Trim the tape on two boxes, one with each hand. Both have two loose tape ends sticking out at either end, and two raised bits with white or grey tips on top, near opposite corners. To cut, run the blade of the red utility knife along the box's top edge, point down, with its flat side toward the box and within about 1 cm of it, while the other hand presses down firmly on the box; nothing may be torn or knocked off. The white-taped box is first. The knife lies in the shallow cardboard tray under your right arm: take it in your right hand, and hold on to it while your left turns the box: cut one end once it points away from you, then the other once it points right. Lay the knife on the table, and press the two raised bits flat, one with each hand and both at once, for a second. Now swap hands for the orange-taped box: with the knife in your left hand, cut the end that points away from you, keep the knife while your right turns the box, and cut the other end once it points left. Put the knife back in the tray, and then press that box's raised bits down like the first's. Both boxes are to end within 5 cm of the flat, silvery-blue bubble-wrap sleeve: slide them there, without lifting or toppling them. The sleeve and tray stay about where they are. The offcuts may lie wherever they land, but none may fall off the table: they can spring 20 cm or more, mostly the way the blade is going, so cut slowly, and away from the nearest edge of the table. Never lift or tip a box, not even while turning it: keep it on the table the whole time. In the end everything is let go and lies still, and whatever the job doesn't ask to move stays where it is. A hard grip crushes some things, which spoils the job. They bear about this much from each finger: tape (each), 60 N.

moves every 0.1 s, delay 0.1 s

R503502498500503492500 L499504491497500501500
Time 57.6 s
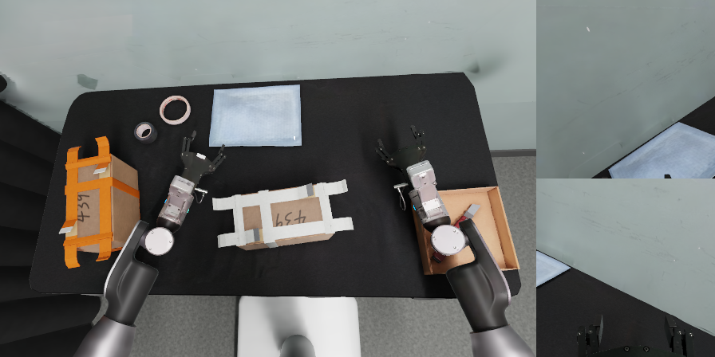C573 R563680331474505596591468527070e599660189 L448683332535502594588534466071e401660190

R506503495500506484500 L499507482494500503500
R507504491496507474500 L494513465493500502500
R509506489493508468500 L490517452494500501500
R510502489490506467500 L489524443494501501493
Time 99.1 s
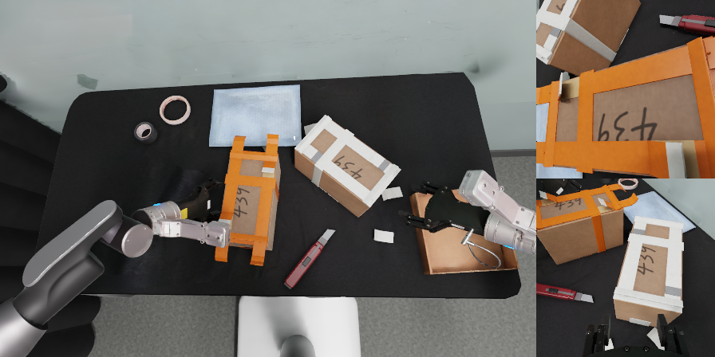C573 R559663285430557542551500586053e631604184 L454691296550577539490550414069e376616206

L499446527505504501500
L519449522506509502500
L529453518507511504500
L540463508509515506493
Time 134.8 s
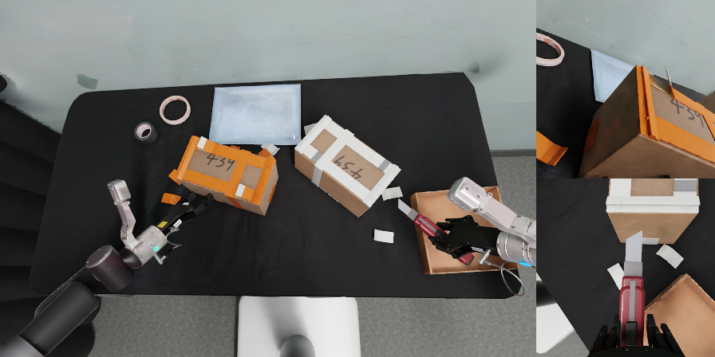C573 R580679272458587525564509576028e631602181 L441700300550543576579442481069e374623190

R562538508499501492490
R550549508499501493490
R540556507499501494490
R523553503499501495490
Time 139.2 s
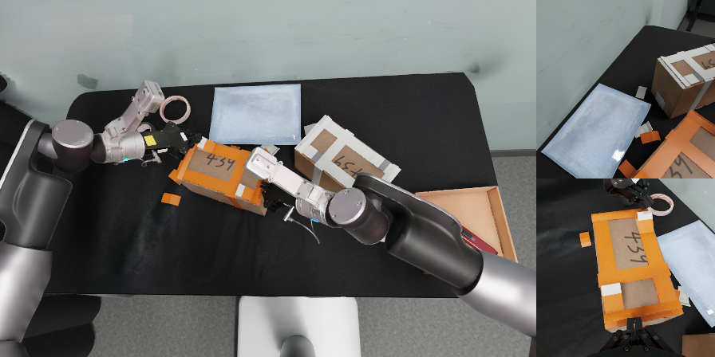C573 R480668296435565540552499586000e595631232 L448670327567563539550500413000e388622223

R472518499 L500513500
R491523500 L500519499
R497523499 L500522499
R502522498 L499521498
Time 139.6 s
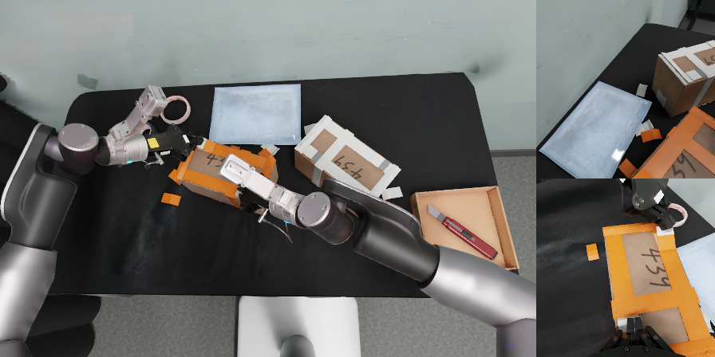C573 R470675297433563540550499586000e587635235 L448675328567562539550500413000e388623223

R502520497 L498519496
R502513497 L498511497
R502508498 L498507498
R503507498 L498507498
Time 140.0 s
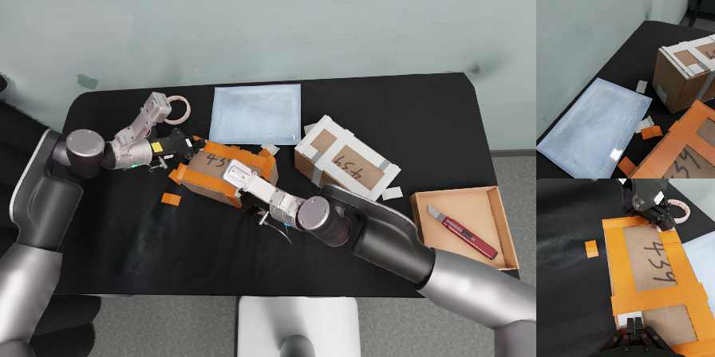C573 R469679297432562540550499586000e587636234 L448679327568562539550501413000e389624223

R503507498 L498507498
R503507498 L498507498
R503507498 L498506498
R503507498 L498507498
R503507498 L498507498
R503507498 L498507498
R503507498 L498506498
R502507498 L498506498
R502507498 L498507498
R503507498 L498507498
R503507498 L498506498
R503507498 L498506498
R503507498 L498507498
R502507498 L498507498
R501490499500500500514 L499489499500500500514
R500472500500500500511 L500472500500500500511
R506465498501500501523 L494466497501500500524
R510465497502500502515 L488469495502500500516
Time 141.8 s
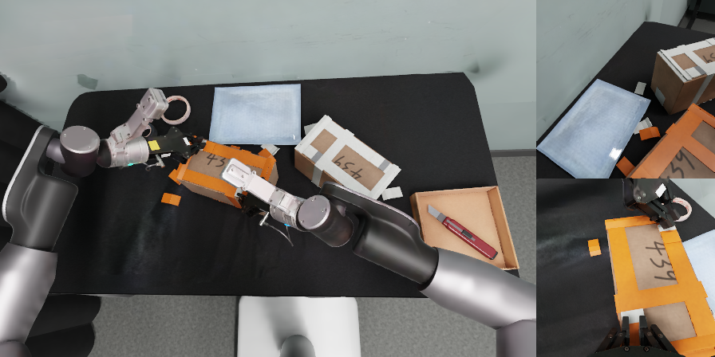C573 R470675295433563539550500587013e588635234 L448673326568562539550500413012e388622222

R518474493501500500526 L480477490500500500526
R521474492501500500518 L479477488500500500518
R522474491501501501527 L477478488501499500528
R522475491501501501518 L478478488501500500519
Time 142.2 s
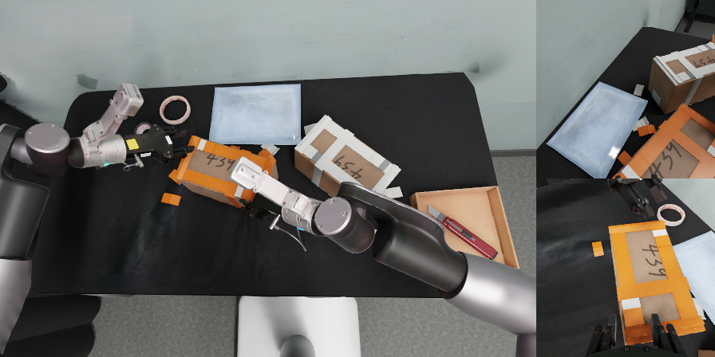C573 R477665292433563539550500587042e594632232 L441664323568562539550500413041e383618218

R520478491501500501523 L479480488500500500525
R519480492501500501515 L481481490501500500516
R511486496501500501509 L489489494501500500510
R503492499 L496495499
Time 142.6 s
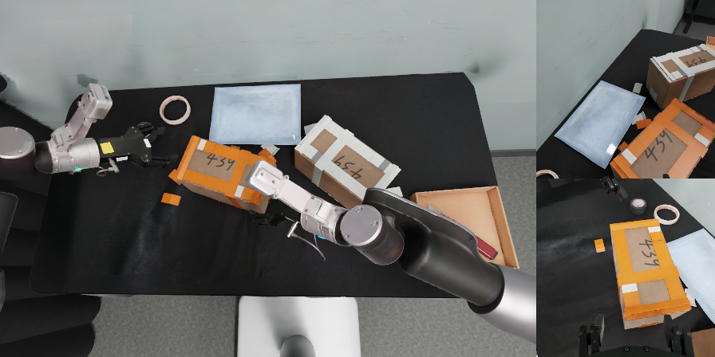C573 R485658288433563539550500586068e601630228 L433657318568562539550500413068e380615213

R499496500 L501498500
R499496501
R499496501
R499496501
R500497501
hold
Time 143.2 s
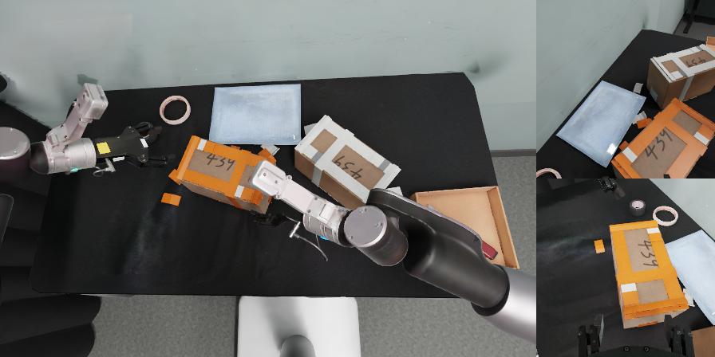C573 R485657288433562539550500586069e602630228 L432657318568562539550501413069e379615213

hold
hold
hold
hold
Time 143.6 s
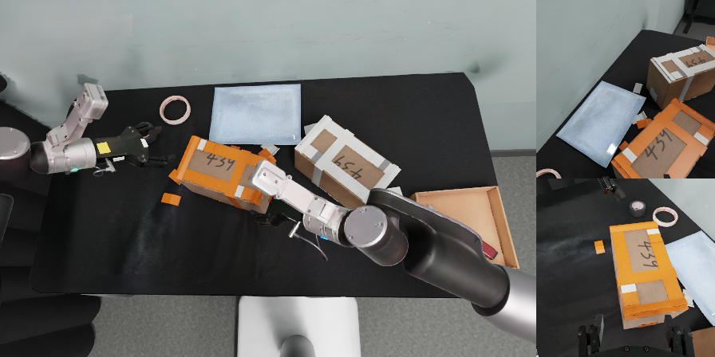C573 R485657288432562539550500586069e602630228 L433657318568562539550501413069e379615213

hold
hold
hold
hold
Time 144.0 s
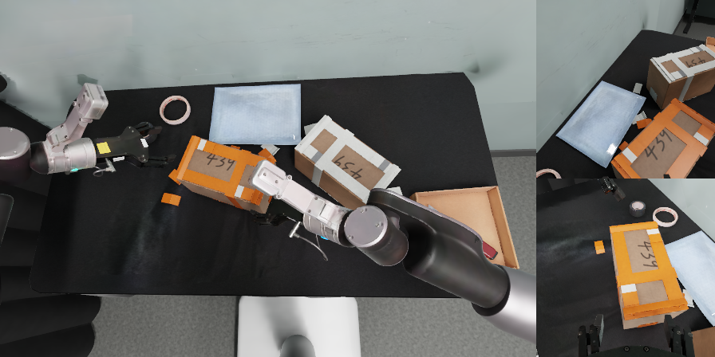C573 R485657288432562539550500586069e602630228 L433657318568562539550501413069e379615213

hold
hold
hold
hold
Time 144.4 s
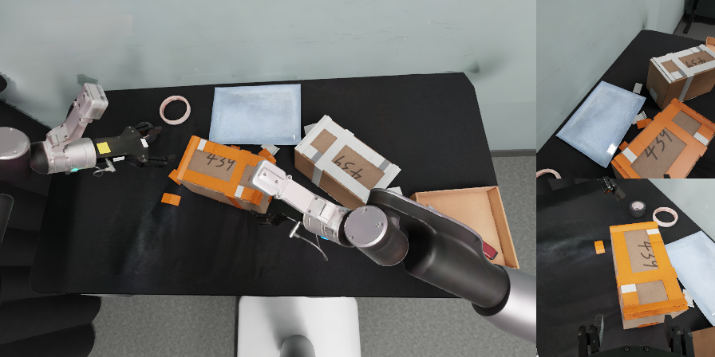C573 R485657288432562539550500586069e602630228 L433657318568562539550501413069e379615213

done
